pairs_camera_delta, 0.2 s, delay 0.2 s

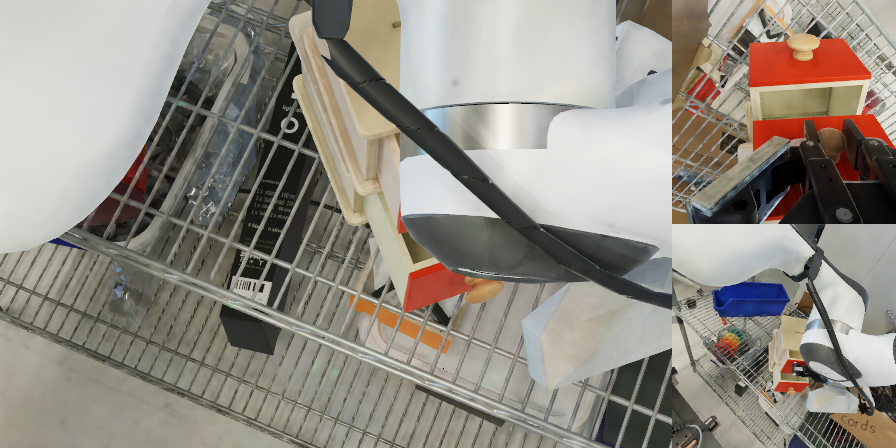R 106 -9 778, -21 8 98, -94 27 -22, 25. Camera 888, 0 -36 -93

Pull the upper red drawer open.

position x=+7 y=+16 z=-3 rotation rx=+0.1 ry=-0.4 rz=-0.5 grip=-25
